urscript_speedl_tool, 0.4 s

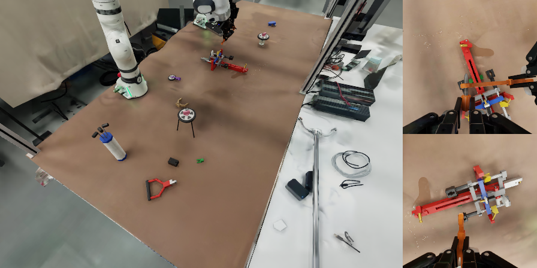R 143 610 1157, 20 91 36, -74 -10 66, 10. L 184 575 1243, 15 96 -21, -73 -4 -69, 13. Camera 852, -1 82 57, 100 2 0

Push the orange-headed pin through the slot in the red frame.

speedl(in_tool([0.001, 0.000, 0.000, 0.00, 0.00, 0.00]), a=5) # right
rq_move(254) # right
speedl(in_tool([-0.030, 0.001, -0.008, 0.00, 0.00, 0.00]), a=5) # left
rq_move(255) # left
